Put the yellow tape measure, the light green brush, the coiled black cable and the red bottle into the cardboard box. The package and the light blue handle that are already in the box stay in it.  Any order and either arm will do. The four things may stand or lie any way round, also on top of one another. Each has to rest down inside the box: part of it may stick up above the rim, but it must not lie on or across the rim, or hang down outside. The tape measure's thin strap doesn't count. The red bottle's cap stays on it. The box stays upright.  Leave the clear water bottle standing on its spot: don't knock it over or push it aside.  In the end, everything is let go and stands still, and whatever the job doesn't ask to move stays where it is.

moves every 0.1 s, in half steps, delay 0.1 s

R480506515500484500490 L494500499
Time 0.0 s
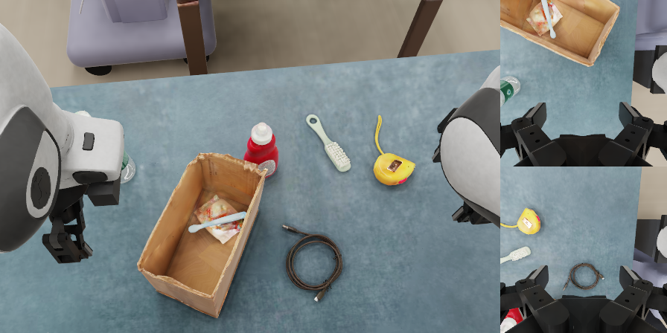C561 R571642319500600499509499400085e579556202 L445642307499600497507497400085e454556191

R460512531500468500490 L488500498
R440520544500454500493 L482500498
R428526553498446500500 L476500497
R426530557496444499500 L470500496
R427532561494442499500 L468500496
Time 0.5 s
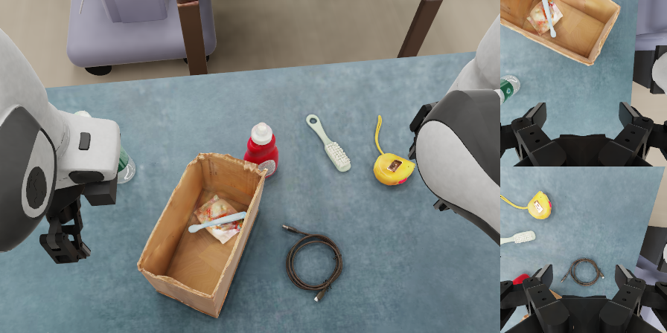C561 R562644324500600502533502406075e581554208 L444642307499600497508497400085e454556191

R427530561494442499500 L468500496
R429530563496442499500 L470500496
R427530563496444499500 L470500496
R427530561496444499500 L470500496
R427532561496444499500 L468500496
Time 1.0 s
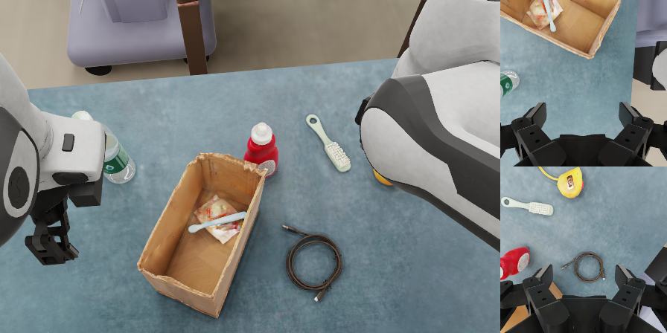C561 R549648334500600501564501423075e580550222 L440642306499600497509497400085e454556191

R427532561496442499500 L468500496
R427532563496442499500 L468500496
R425532563496442499500 L470500496
R425534563496444499500 L470500496
R425534563496444499500 L470500496
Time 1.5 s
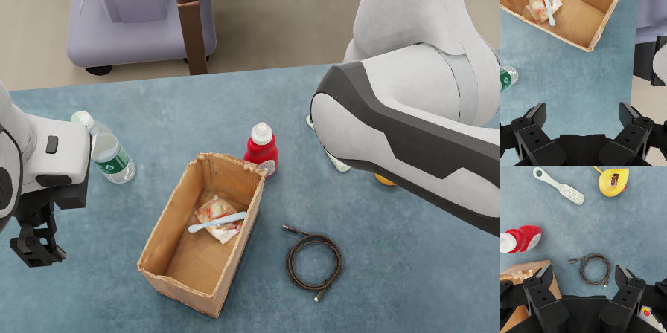C561 R537653343500600501587500451075e576548237 L436642305499600497509497400085e454556191

R425536563496444499500 L470500498
R425536563498442500500 L468500498
R423536562498442500500 L468500498
R423538562498442500500 L468500498
R425538563496442499500 L470502498
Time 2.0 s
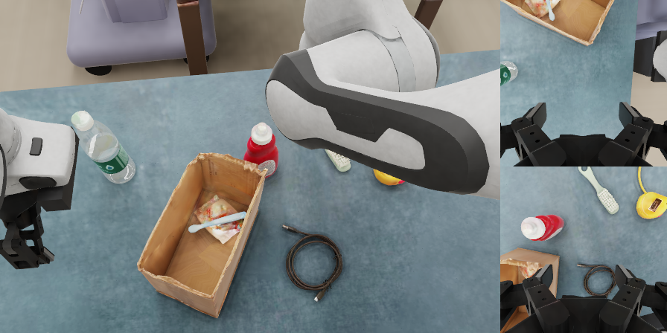C561 R525658352500600501599500484075e570550250 L432642305499600497509497400085e455556191

R425540563496444499500 L470502498
R445532549498460500500 L476502499
R449532546498464500500 L476502499
R454530540498464500500 L476502499
R455526538498464500500 L476502501
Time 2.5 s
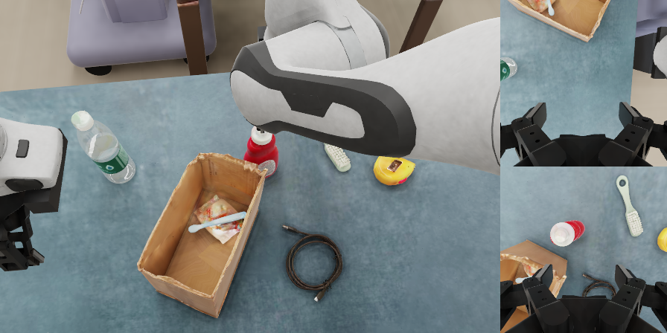C561 R515663360500600501599500512075e564553261 L429642304499600497509497400085e455556191

R464522531498474500500 L480502501
R468522528498476500500 L480502501
R474524525498478500500 L482502502
R477522521500480500500 L482504502
R477522519500482500500 L482504502
